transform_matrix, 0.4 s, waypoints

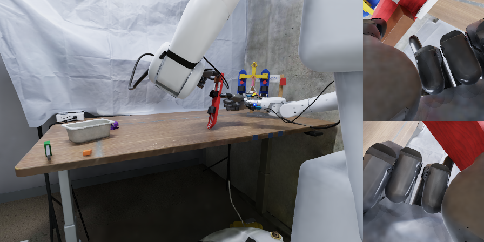R 501 -45 150, -7 99 -9, -97 -5 25, 50, tips -75 -136 221, -74 -198 222, -31 -144 124, -10 -148 122, 4 -150 111. L 529 -39 245, -5 -94 -33, 97 4 -25, 33, tips -52 140 226, -51 184 227, -23 143 133, -3 147 129, 11 154 117. Camera -321 512 228, 90 -39 -20, -40 -92 0
right matrix: -0.247 -0.966 -0.071 0.501 -0.103 -0.047 0.994 -0.045 -0.963 0.253 -0.088 0.150; gripper: 0.050; thumb: -0.075 -0.136 0.221; index: -0.074 -0.198 0.222; middle: -0.031 -0.144 0.124; ring: -0.010 -0.148 0.122; little: 0.004 -0.150 0.111
left matrix: -0.247 0.968 -0.046 0.529 0.328 0.039 -0.944 -0.039 -0.912 -0.249 -0.327 0.245; gripper: 0.033; thumb: -0.052 0.140 0.226; index: -0.051 0.184 0.227; middle: -0.023 0.143 0.133; ring: -0.003 0.147 0.129; little: 0.011 0.154 0.117

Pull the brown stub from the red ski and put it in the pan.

right matrix: -0.249 -0.966 -0.071 0.501 -0.104 -0.046 0.994 -0.044 -0.963 0.254 -0.089 0.150; gripper: 0.004
left matrix: -0.242 0.969 -0.048 0.528 0.326 0.035 -0.945 -0.051 -0.914 -0.244 -0.325 0.243; index: -0.051 0.184 0.228
